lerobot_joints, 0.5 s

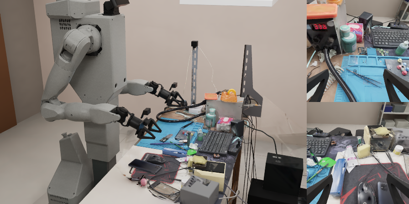R joints 30 -4 -3 125 -4 -25 0, 452 -254 157, 94 -1 -35, -1 -100 2, 89. L joints -32 3 3 -125 5 27 1, 439 250 145, 92 0 -39, 1 -100 2, 89. Camera 975 -1712 894, -33 88 -34, 94 35 0
{"right_j1.pos": 30.4, "right_j2.pos": -4.0, "right_j3.pos": -3.4, "right_j4.pos": 125.0, "right_j5.pos": -3.7, "right_j6.pos": -25.4, "right_j7.pos": 0.2, "right_grip.pos": 99, "left_j1.pos": -31.6, "left_j2.pos": 2.8, "left_j3.pos": 3.4, "left_j4.pos": -125.3, "left_j5.pos": 4.5, "left_j6.pos": 27.0, "left_j7.pos": 0.8, "left_grip.pos": 99}

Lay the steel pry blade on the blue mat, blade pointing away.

{"right_j1.pos": 28.7, "right_j2.pos": -10.4, "right_j3.pos": 0.0, "right_j4.pos": 127.0, "right_j5.pos": -3.4, "right_j6.pos": -38.5, "right_j7.pos": 6.8, "right_grip.pos": 99, "left_j1.pos": -31.7, "left_j2.pos": 2.8, "left_j3.pos": 3.3, "left_j4.pos": -125.2, "left_j5.pos": 4.4, "left_j6.pos": 26.7, "left_j7.pos": 0.8, "left_grip.pos": 99}
